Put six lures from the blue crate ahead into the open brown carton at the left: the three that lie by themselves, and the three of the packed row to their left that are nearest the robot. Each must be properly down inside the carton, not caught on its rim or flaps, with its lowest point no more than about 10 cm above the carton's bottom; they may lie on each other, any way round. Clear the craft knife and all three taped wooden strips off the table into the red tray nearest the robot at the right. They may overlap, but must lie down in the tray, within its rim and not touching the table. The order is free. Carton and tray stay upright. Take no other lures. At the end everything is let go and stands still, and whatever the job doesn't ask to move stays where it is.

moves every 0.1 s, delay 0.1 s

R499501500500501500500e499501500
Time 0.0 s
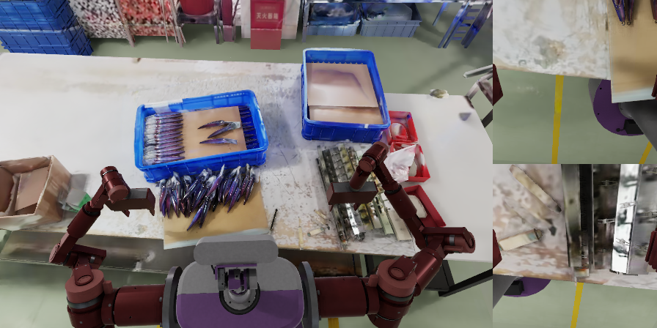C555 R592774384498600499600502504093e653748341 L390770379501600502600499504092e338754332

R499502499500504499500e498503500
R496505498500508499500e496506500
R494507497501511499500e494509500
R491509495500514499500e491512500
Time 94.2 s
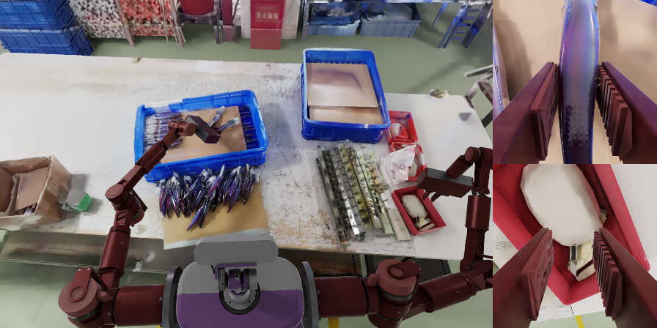C555 R682777396501600500596499471024e673735312 L459779496550570552568505427021e385725373

L492449495
L480455492499492501490
L468467489496484501490
L477483494498491502490
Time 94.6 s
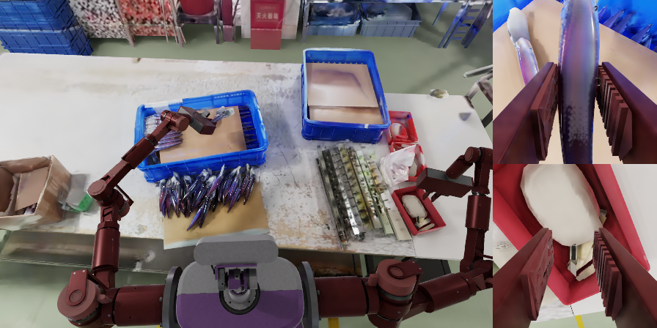C555 R682777396501600500596499471024e673735312 L453761492545571554575504433021e375717372

L493495500
hold
hold
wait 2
L489499502e494502498
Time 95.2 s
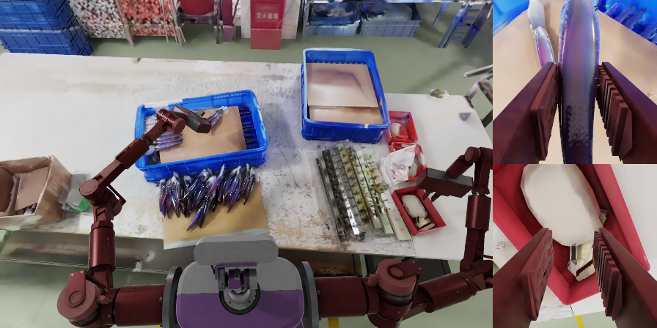C555 R682777396501600500596499471024e673735312 L449759491542572555578504437021e370715371

L458499506499496500490e481505494
L416498509497490499490e464509486
L378499506496486499490e450512478
L343499498495483500490e439514468
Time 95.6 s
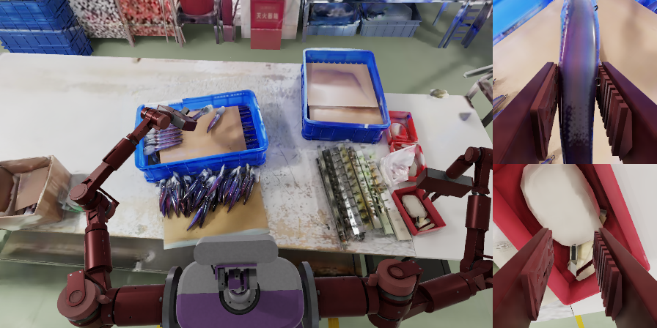C555 R682777396501600500596499471024e673735312 L432757492538573557581503442021e363716368

L318499482494480501490e434514458
L389500485496487500490e460509472
L383499471496487500490e460507466
L332494442495482500490e444509446
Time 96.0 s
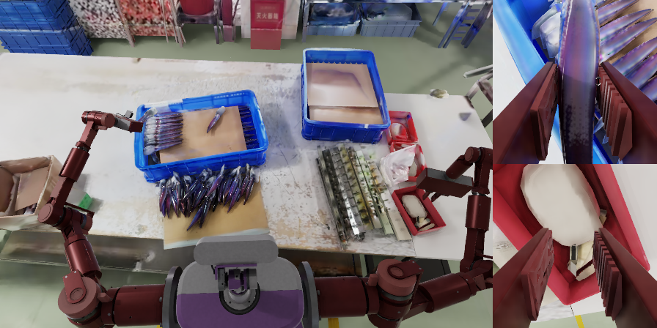C555 R682777396501600500596499471024e673735312 L369757487523577559593500463021e341721354

L377496457497486501490e461506460
L390495445496487501490e467503459
L353487411495483501490e457501440
L399491438497487501490e472500458
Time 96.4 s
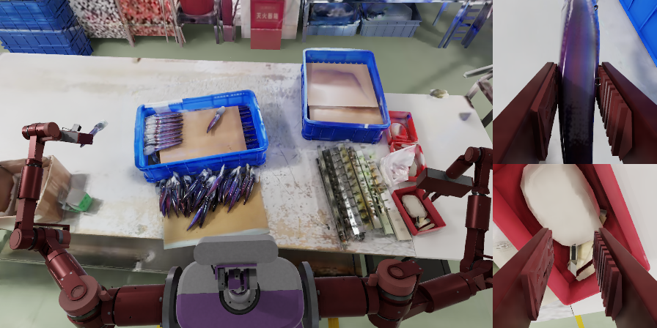C555 R682777396501600500596499471024e673735312 L308754458510581557599499486021e323724333

L417489434497488500490e478498460
L398482406496486501490e474496446
L396478398497485502490e475494443
L431480421498489501490e484494457
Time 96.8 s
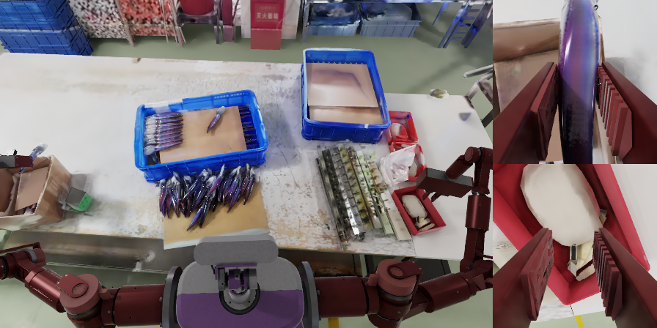C555 R682777396501600500596499471024e673735312 L266747421497584554600500506021e311723312

L462488453499493500490e492496475
L486496482e497499491
L497500497
hold
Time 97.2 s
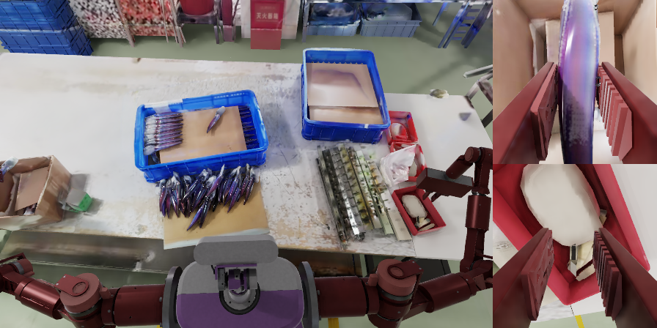C555 R682777396501600500596499471024e673735312 L253743404492585552599500515021e308721301

hold
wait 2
L500508502e500502498
L501530507500501501490e500507494
L501556511500502500490e500511488
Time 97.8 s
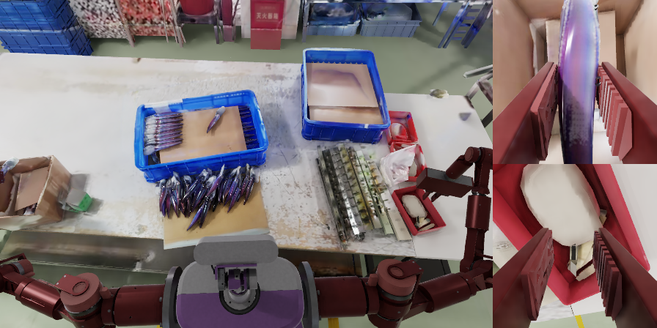C555 R682777396501600500596499471024e673735312 L252746405492585552599501514021e308722300

L501575508e500513484
L499576501e500513482
L499568494e500510483
L499545493e500506489
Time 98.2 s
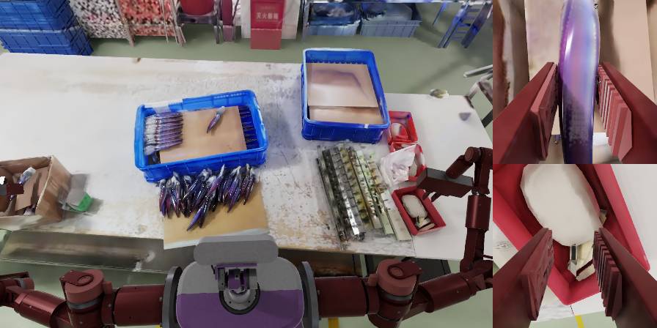C555 R682777396501600500596499471024e673735312 L252771408493584553599501513021e309727295

L499518496e500502496
L500504499
hold
hold
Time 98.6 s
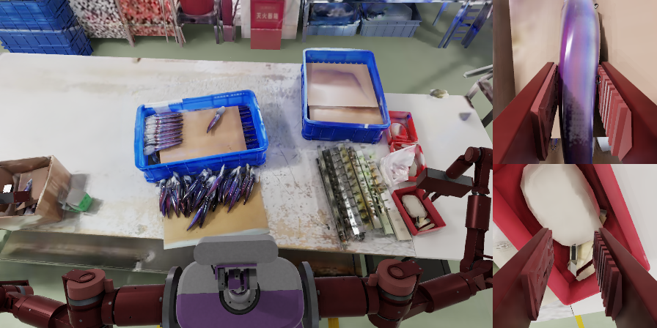C555 R682777396501600500596499471024e673735312 L252783406493585552599501513021e309728292

hold
L500503500
L500506500
L500507500499499500490
L500507500
L500507500
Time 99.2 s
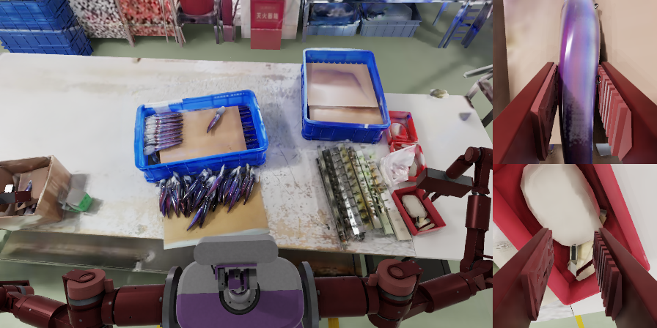C555 R682777396501600500596499471024e673735312 L252784407493585552599500513021e309729292

L500508500
L500508500
L500508500
L500504500500500500522
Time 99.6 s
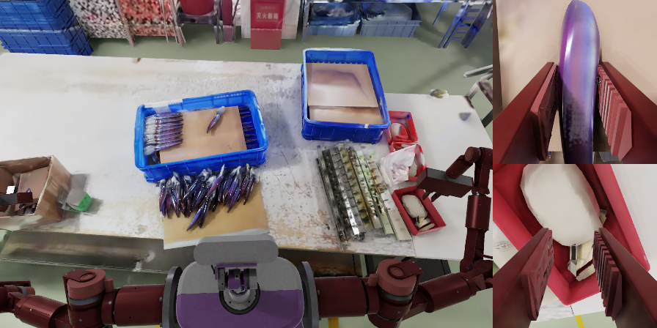C555 R682777396501600500596499471024e673735312 L252787406492585552599501513021e309730292

L500501500500500500522
L500500500500500500512
hold
hold
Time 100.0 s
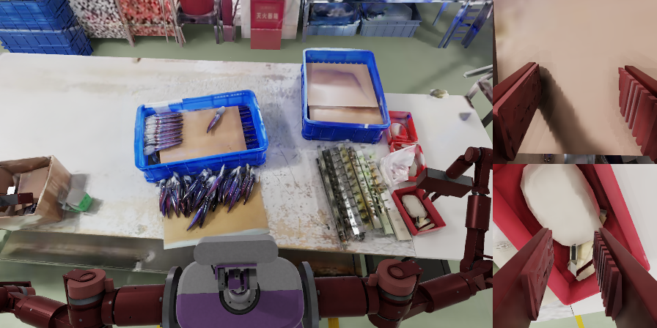C555 R682777396501600500596499471024e673735312 L252788406492585552599501513042e309730292

hold
L501493500
L500486500
L500474500
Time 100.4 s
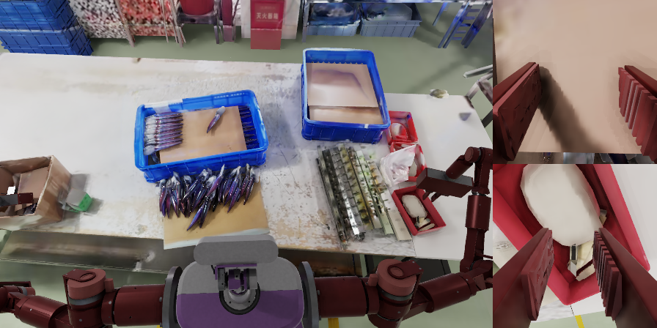C555 R682777396501600500596499471024e673735312 L252787406493585552599501513042e309729292

L500462500
L499457501
L499459501
L500459501504507500540
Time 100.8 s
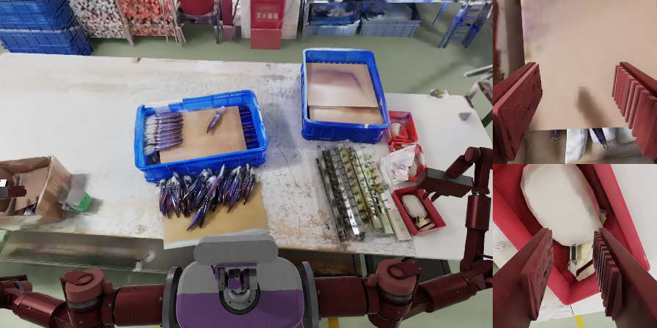C555 R682777396501600500596499471024e673735312 L253772406493585552599500513042e308726294

L501460501507514500540
L501460501508516499525
L501460502508516499507
L501458502508516499500
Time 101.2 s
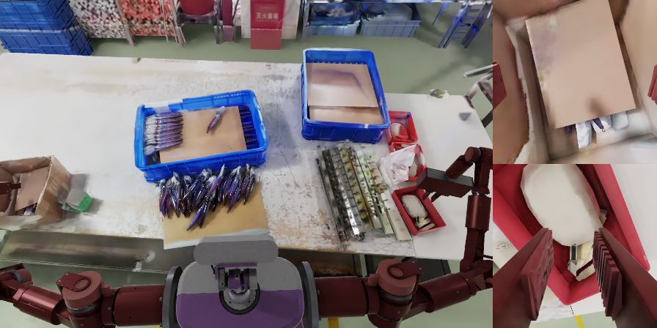C555 R682777396501600500596499471024e673735312 L252755406503581559600501493088e308722298

L501459502508516499500
L500473502505508499500
L501492502
hold
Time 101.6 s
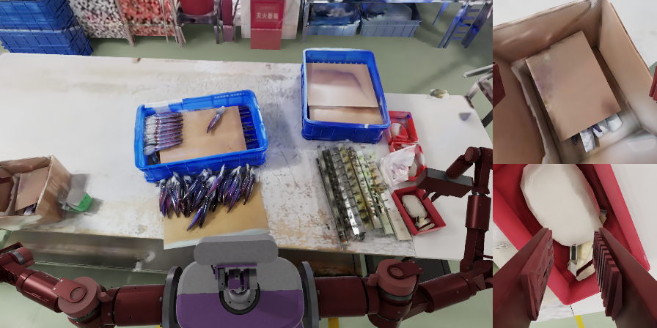C555 R682777396501600500596499471024e673735312 L253742407515575565597501476089e309718307

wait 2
L505501509500501500500e502500505
L520506533501502501500e506502517
L543511565501504502500e513505531
L569518591501507503500e521504546
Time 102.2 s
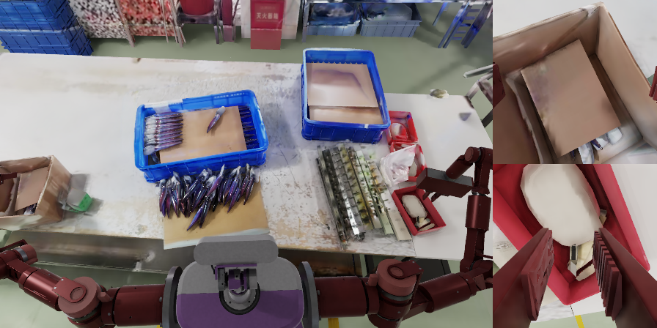C555 R682777396501600500596499471024e673735312 L258744417515575564597502474089e311718312

L599523609502510504500e530507556
L628524617504512504500e539509561
L581514567503507502500e525505535
L599516563503508501500e531506536
